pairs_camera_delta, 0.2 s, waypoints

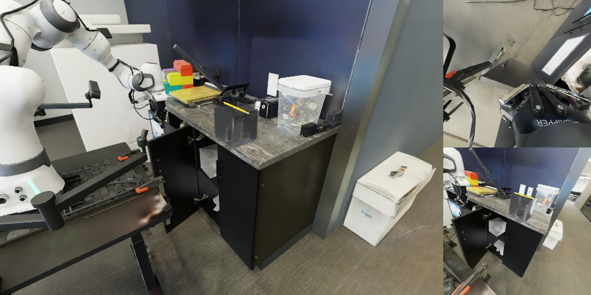R -341 -123 1273, 2 87 49, 31 -47 83, 0. Camera 497, -2 -87 -49

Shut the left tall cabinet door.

position x=+13 y=+41 z=+10 rotation rx=+0.0 ry=+0.5 rz=+0.6
